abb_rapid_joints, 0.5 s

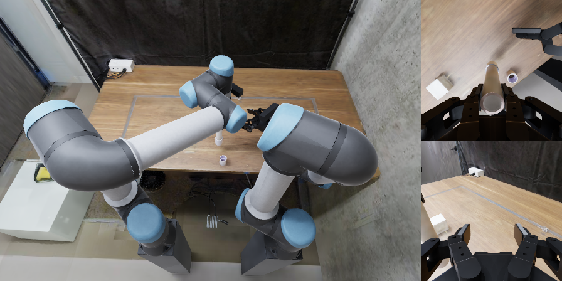R joints -208 -84 150 -192 -28 -50, 475 -100 201, 65 66 -38, 71 -71 0, 62. L joints -227 -93 109 -107 -90 -6, 415 13 233, 0 0 -100, -65 -76 0, 25. Camera -195 29 1016, 55 2 -84, 3 -100 0
T_ROB_R: MoveAbsJ [-207.5,-84.3,150.0,-192.3,-28.0,-50.0], vmax, fine, tool0;
T_ROB_R: g_MoveTo 61.7;
T_ROB_L: MoveAbsJ [-226.5,-92.6,109.1,-106.9,-89.8,-5.6], vmax, fine, tool0;
T_ROB_L: g_MoveTo 24.6;

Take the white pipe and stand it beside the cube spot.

T_ROB_R: g_MoveTo 62.0;
T_ROB_L: MoveAbsJ [-225.9,-86.8,102.8,-105.9,-89.8,-4.9], vmax, fine, tool0;
T_ROB_L: g_MoveTo 0.0;
